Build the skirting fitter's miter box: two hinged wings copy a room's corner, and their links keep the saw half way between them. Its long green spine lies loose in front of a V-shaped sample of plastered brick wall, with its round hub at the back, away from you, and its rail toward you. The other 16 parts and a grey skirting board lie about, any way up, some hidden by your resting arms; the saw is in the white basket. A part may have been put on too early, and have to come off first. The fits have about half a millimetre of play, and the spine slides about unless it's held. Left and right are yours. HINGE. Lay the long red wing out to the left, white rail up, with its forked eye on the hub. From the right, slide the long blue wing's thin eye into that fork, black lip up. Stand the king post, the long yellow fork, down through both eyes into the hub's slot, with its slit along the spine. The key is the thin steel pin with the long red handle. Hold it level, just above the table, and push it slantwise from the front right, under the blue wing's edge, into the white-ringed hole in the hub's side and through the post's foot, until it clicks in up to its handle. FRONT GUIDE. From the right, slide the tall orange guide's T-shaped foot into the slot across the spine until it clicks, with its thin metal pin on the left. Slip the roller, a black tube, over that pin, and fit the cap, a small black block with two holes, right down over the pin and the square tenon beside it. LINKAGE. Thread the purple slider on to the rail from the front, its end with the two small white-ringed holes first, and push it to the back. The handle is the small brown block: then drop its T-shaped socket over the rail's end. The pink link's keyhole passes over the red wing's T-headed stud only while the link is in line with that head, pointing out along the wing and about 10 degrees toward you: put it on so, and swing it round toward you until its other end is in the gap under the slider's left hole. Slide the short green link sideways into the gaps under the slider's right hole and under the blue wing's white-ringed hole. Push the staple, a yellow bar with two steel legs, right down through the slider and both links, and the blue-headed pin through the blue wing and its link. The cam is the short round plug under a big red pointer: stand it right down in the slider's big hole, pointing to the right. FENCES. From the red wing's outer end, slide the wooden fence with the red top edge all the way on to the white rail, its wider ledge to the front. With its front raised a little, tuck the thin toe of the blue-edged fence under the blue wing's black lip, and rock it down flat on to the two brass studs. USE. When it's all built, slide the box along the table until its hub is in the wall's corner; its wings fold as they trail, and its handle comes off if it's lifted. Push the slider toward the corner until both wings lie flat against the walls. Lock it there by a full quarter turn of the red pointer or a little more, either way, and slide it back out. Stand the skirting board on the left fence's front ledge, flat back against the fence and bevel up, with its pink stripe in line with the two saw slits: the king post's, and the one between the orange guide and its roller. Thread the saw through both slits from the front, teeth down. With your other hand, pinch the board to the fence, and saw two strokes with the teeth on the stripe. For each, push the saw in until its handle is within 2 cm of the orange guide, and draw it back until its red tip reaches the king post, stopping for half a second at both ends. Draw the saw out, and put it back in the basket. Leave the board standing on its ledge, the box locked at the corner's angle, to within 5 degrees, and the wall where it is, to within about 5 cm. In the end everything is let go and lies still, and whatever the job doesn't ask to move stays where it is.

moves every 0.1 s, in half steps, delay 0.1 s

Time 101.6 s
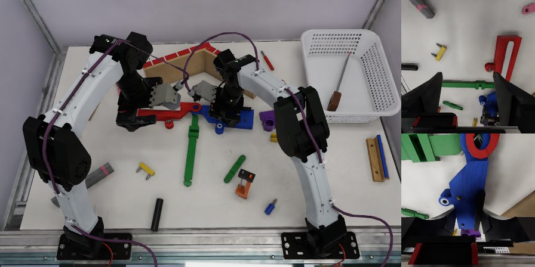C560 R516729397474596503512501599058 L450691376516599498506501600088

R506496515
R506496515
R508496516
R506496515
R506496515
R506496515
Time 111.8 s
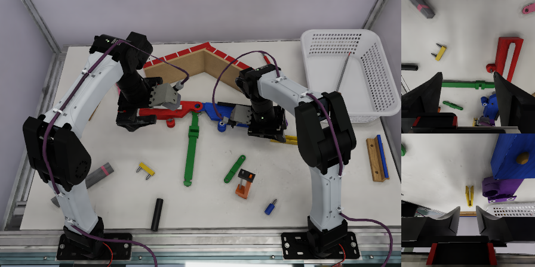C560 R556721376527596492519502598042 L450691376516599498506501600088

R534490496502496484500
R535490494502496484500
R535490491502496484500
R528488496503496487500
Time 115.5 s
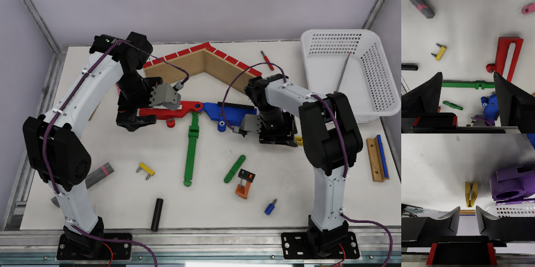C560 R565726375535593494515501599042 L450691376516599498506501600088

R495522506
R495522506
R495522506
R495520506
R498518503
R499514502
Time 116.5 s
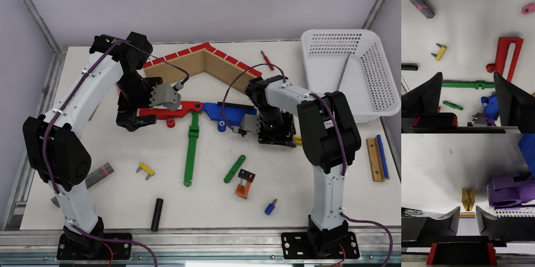C560 R565728376533594494515501599042 L450691376516599498506501600088

R500498500500500500460
R500498500500500500460
R500498500500500500474
R500498500500500500483
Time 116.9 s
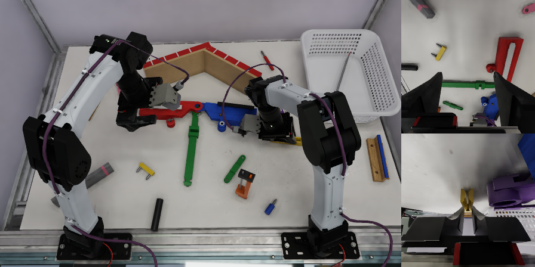C560 R565729376533594494515501599019 L450691376516599498506501600088

R500498500500500500483
R500498500500500500483
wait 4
R500480497 L486488495506484499500
R500464497 L475476490512470497500
R490436503508504499490 L465466483516456495500
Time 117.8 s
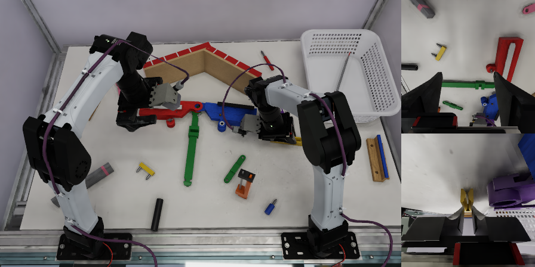C560 R565729376533594494515501599019 L450691376516599498505501600088

R480410513521508499490 L458452483523448493500
R471388518533512500490 L457452487525446491500
R466376514541516499490 L462462491522448492500
R467380510540516498490 L468474493518454493500
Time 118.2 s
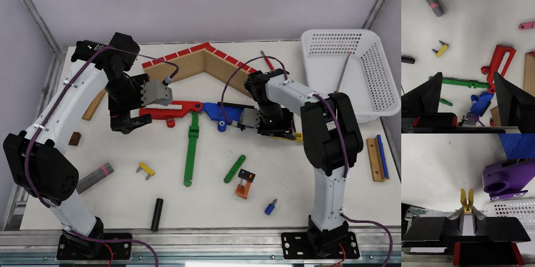C560 R563721377532595497518497598019 L445685372518598510484493599088

R467390513544520499490 L468476493519452492500
R467400517548524500490 L465474490520448490500
R460414525554528502490 L461468488524444488500
R454422533559528505490 L461464488527440485500
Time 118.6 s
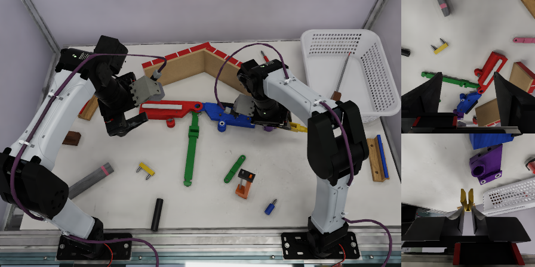C560 R557708379532594511526481595019 L441682368518596520464488593088

R450434542561530509490 L465468490526440482500
R445442551565530515490 L466472492526440482500
R439446562569532518490 L468476493525442481500
R433446567571532522490 L469476494526442480500
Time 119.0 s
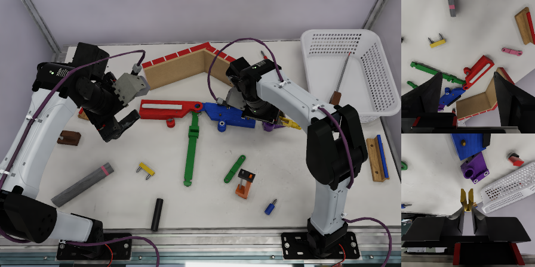C560 R550704381532592524536465587019 L437678364518592534442482579088

R428446571573532526490 L469476494527442478500
R424448572572532528490 L471476495528442476500
R421452573571532532490 L472476496528442476500
R418454573570532534490 L474478498528444474500
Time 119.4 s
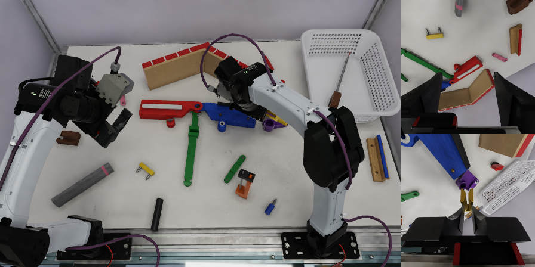C560 R542703387529587541549450572019 L433675359517587547423482561088

R415458574567532537490 L474478500528444474500
R414460572566532539490 L474480500529444472500
R412462568565532540490 L476478502530446470500
R410462567564532542490 L475480503532446469500
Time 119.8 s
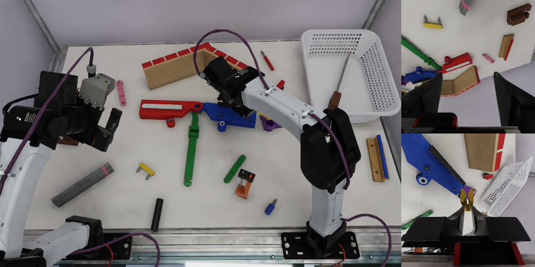C560 R532701393523579556563444553019 L430674355514580559409487539088

R410460564563530543490 L476478504532446469500
R409460561561530545490 L478478506532448469500
R411458560560530549490 L485480513526460477500
R410456554559530551490 L487482520519472485500
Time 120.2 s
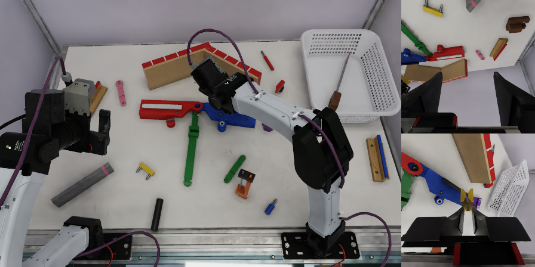C560 R521701398518570569576446535019 L428672352510571569402497518088

R411456550558530552490 L489486527515482491500
R412456546557530554490 L489490527511488496500
R413460541554528554490 L490492525510490497500
R415462538552528558490 L492492524508492499500
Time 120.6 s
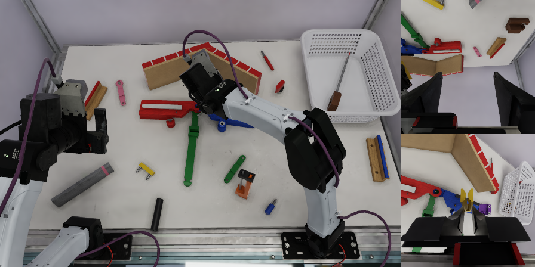C560 R510699402513560579588456518019 L427671352509568573401500512088

R419468533550528559490 L494492521508492499500
R420472529548528560490 L493494515506494499500
R423478524546526558490 L495496509
R427480519544524557490 L498498503
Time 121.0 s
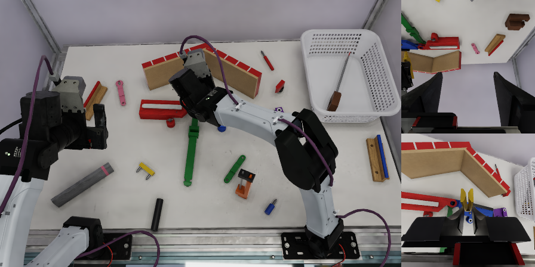C560 R499699405509549587597475505019 L427670355507566575400501508088

R445478516538522549490
R463484515531518539490
R476486514524514528490
R486492512521512522490
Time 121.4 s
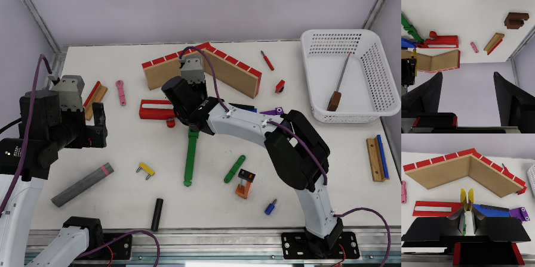C560 R492701406506541591600491497019 L426670355506565575400501507088

R487498510518510516490
R489500507517510513490
R489492507516510512490
R489490507516510512490
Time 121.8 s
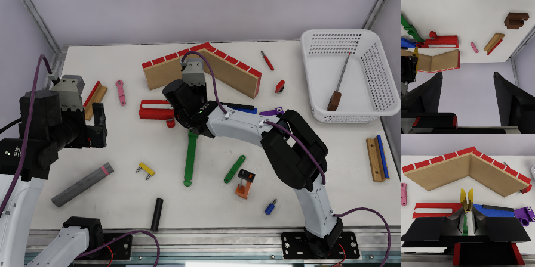C560 R492704407507540592600493496019 L426670355506565575400501507088

R488488506515508514490
R488490506515508514490
R489492504514508511490
R489490504514508511490
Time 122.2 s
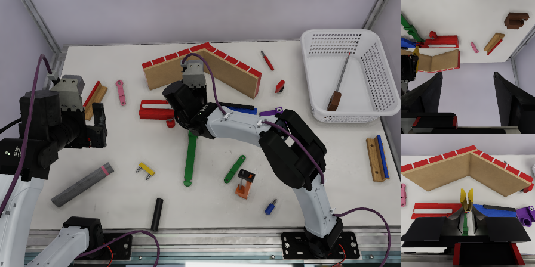C560 R491705407507539592600494495019 L426670355506565575400501507088

R489486504514508511490
R490484503514506511490
R490484503513506510490
R490484503513506510490
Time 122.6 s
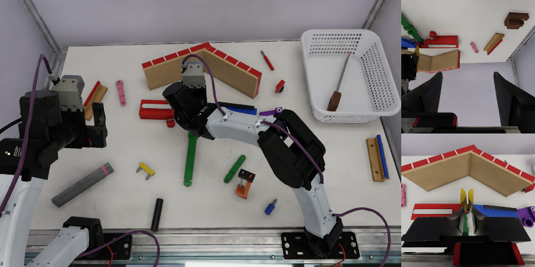C560 R491705407507539592600494495019 L426670355506565575400501507088

R490484503511506509490
R493486502508504509490
R498490503505504506490
R500494503
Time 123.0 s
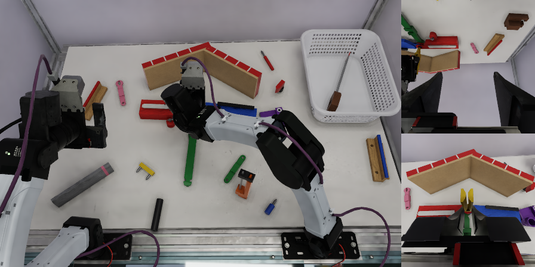C560 R490704407508535593600497493019 L426670355506566575400501507088

R502496501
hold
hold
R504494501
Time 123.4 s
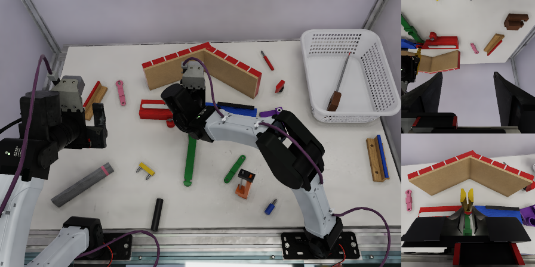C560 R490704407508534594600499491019 L426670355506566575400501507088

R508490503500498500490
R508490503
R506490502
R504490501
R503492500
R504494501
R504494501
R503494502
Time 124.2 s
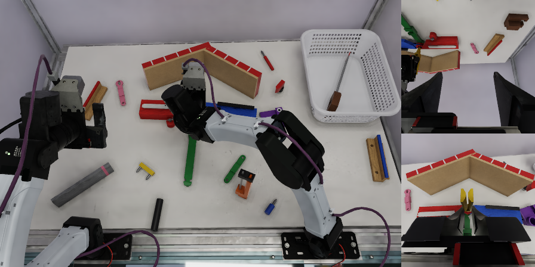C560 R490704407508534594600499491019 L426670355506566575400501507088

R503494502
R503494502
R502494501
R502494501
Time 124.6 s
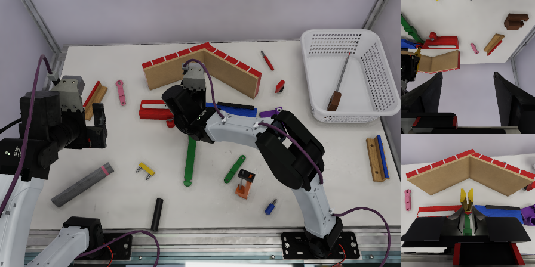C560 R490705407508534594600500491019 L426670355506566575400501507088

R502494501
R503494502
R502494501
R502494501
R500492500
R499492502
R499490502
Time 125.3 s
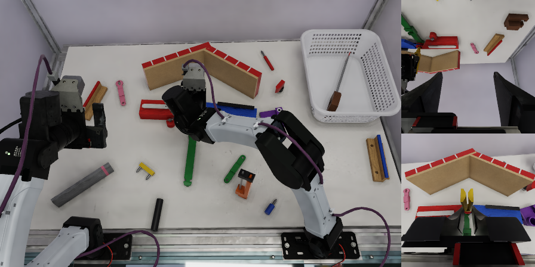C560 R491705407508534594600499492019 L426670355506566575400501507088

R499490502
R502490501
R500490500
R500490500
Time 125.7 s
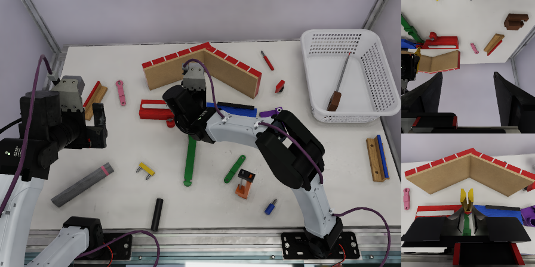C560 R491705407508534594600499492019 L426670355506566575400501507088

R500490500
R500494500
hold
hold
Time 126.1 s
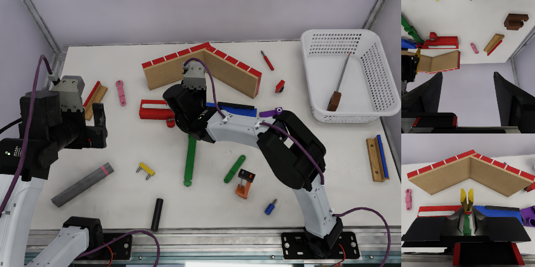C560 R491704407507534594600500493019 L426670355506566575400501507088

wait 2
R503494502
R504488505
R504488505
R502488504
R500492503
R499496502
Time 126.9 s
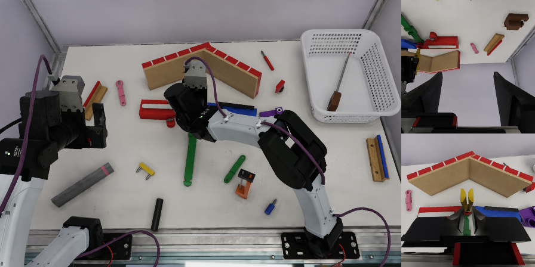C560 R491703408507534594600500492019 L426670355506566575400501507088

R499500502
R499502502
hold
R500504500
R500504500
R500504500
R500504500
R500504500
R499504502
R500504500
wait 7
R498502499
R496500499
R491498498
R494500498502500501490
R494502498
R496506499
R494510498
R495512496
R495514496
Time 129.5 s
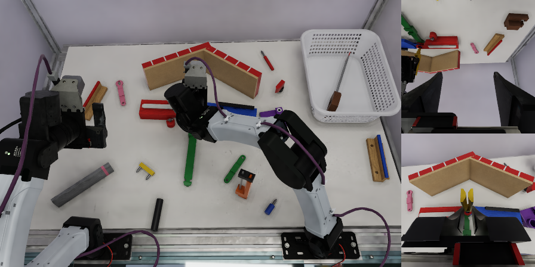C560 R491703408507533594600501493019 L426670355506566575400501507088

R497516498
R497518498
R497516498
R497516498
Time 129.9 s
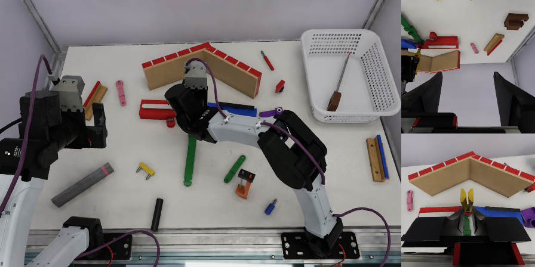C560 R491704408507533594600501493019 L426670355506566575400501507088

R495516496
R495516496
R495514496
R498514499
R500514500
R500514500
R500514500
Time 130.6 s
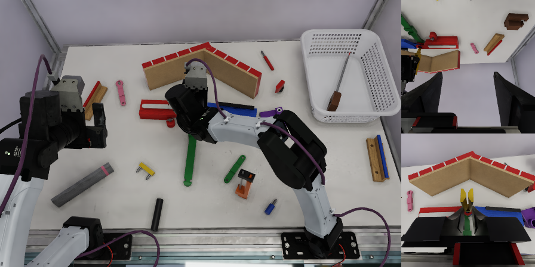C560 R491704408507533594600501493019 L426670355506566575400501507088

R500508500
hold
hold
hold
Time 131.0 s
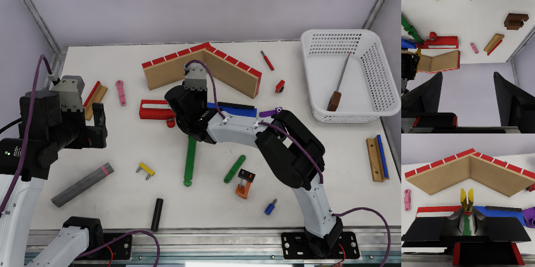C560 R491706408507533594600501492019 L426670355506566575400501507088

R503500500500502497490
R504502501
R508504499499504494490
R513504500499504494490
R516504499499504494490
R518504499499504494490
R521506499498506493490
R521506499499504494490
R520506497498504493490
R520506497498504493490
R518504496498504493490
R518504496498504493490
R518504496498504493490
R518504496498504493490
R518504496498504493490
R516504495498504493490
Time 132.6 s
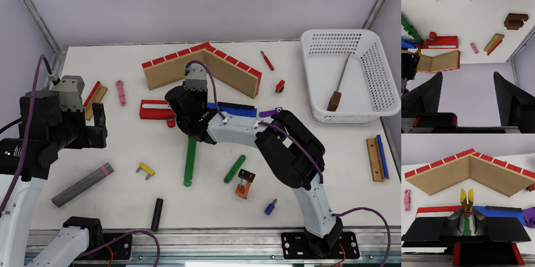C560 R491706408507533594600501492019 L426670355506566575400501507088

R514504495498502493490
R511502496496502495490
R510502497
R507502498
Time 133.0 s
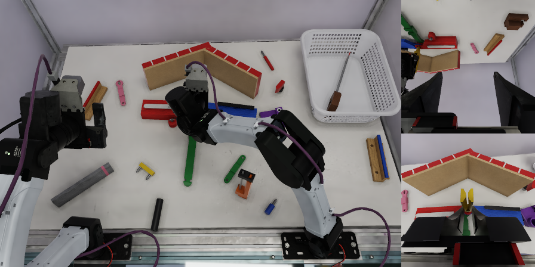C560 R492706408509532594600500491019 L426670355506566575400501507088

R504502498
hold
hold
hold
